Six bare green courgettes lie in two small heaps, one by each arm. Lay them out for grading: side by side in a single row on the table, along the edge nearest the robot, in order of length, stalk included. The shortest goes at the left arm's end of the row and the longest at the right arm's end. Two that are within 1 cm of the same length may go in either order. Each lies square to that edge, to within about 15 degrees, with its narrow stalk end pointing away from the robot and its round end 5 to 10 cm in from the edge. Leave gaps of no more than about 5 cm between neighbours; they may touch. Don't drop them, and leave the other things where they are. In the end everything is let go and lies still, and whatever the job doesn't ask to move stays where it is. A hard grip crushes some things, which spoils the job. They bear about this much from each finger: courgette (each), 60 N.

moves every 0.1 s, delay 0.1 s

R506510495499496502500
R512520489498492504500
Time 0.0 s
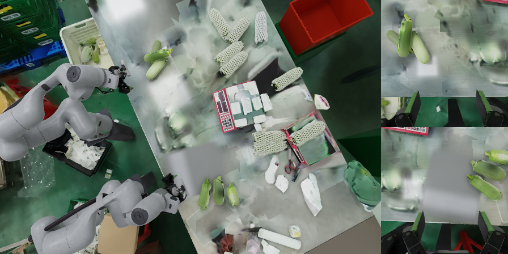C584 R491794206542588523546501411087e353749149 L419795343541589521544501410088e295750261

R524538478495484507500
R535552471493478510500
R543562467491474511500
R547566466489473512500
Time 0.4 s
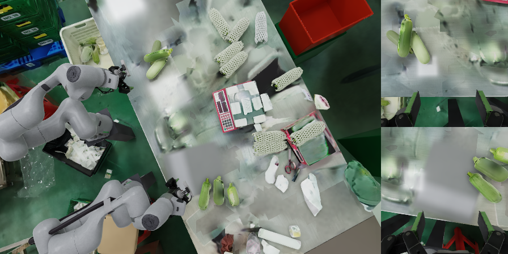C584 R495804199533591526559502419087e360744148 L419795343541589521544501410088e295750261

R550565464487472511500
R552563463485472510500
R553562461484472509500
R553562460483472508500
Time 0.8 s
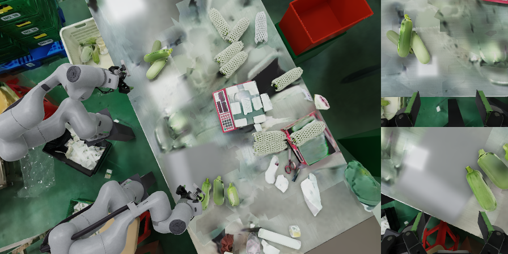C584 R506824189515596524579503439087e383732149 L419795343541589521544501410088e295750261

R552564460482472507500
R551565461482472506500
R547568465484475505495
R545571468485477504495
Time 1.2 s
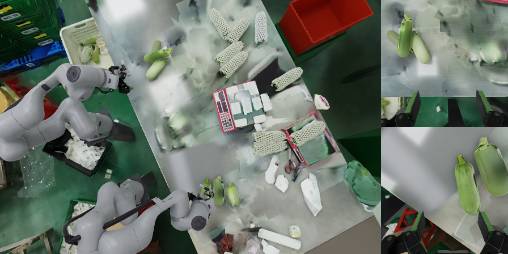C584 R519844178504599513593501462087e410725161 L419795343541589521544501410088e295750261

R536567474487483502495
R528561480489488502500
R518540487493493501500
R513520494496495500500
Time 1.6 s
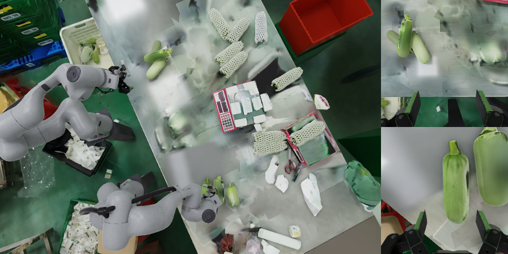C584 R527863171499600502597501478082e432727181 L419795343541589521544501410088e295750261

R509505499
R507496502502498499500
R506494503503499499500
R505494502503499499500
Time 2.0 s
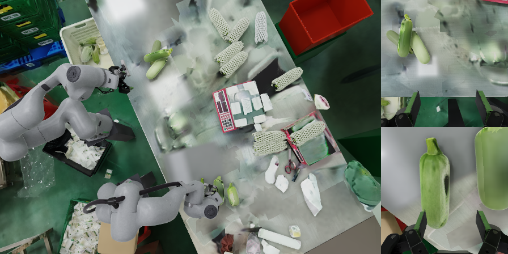C584 R528868170499600497598501480082e438730187 L419795343541589521544501410088e295750261

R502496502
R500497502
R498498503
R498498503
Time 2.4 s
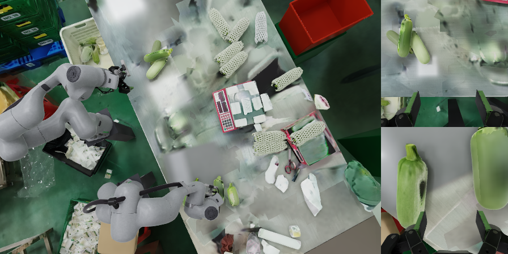C584 R530867169500600499598500481082e438730186 L419795343541589521544501410088e295750261

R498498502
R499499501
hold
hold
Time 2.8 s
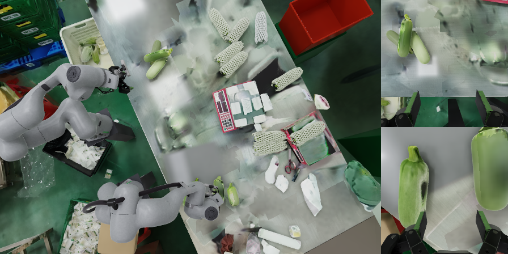C584 R530866170499600500598501481082e437729186 L419795343541589521544501410088e295749261

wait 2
R486501502500504500500 L503507511499501501500
R472501504500508500500 L507514522499502502500
R451501507500515500500 L514528543498504505500
R434499510499519499500 L520540561497505508500
R437498513501518498500 L524548574497506510500
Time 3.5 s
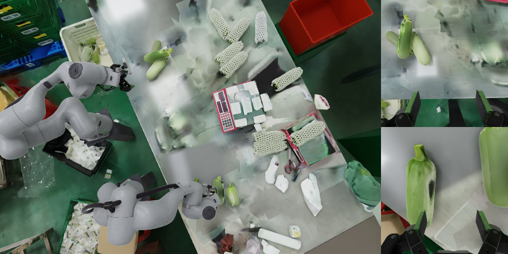C584 R523867170497600498596502473082e433728182 L421798347541589519542500409088e299745265

R445497517503515496500 L527550581496507512500
R466512514504509496500 L530550584497507512500
R483528508503506497500 L532549584497508512500
R494543500500503498500 L534548582497508512500
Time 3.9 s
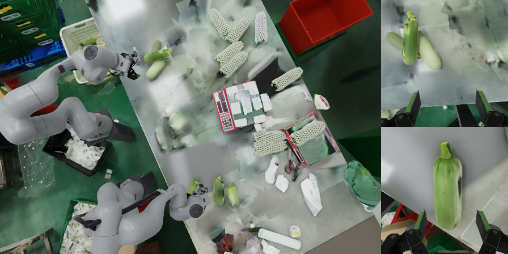C584 R508867174498600501592502460082e423725171 L425813368534593513537500407088e317730281

R499552496497501499500 L534547580497508511500
R503552490493500500500 L535547579497507510500
R503548487491499500500 L534549579497507509500
R504540487491499500500 L532555575498507509500
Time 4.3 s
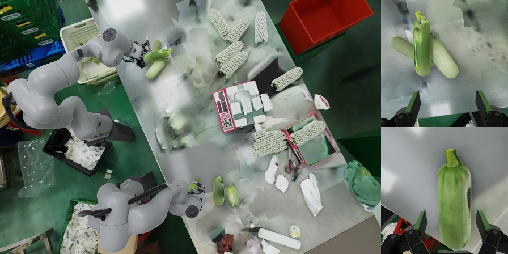C584 R506878177500600507591503458082e430727180 L432828390525597508530500405088e344724300

R505532488493499500500 L530560571498507509500
R506524488495500500500 L525560554499505507500
R505519489496500500500 L520557540499504505500
R505513490496500499500 L512537525499503503500
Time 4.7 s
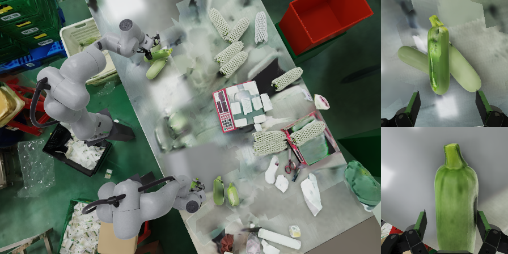C584 R506887176499600503591502458082e439731189 L439845408517598505525501403088e370729314

R505509491496500499500 L508517516
R504507492497500499500 L506501509
R504506493497500499500 L506493505500501497500
R504506492497500499500 L505493502499501497500
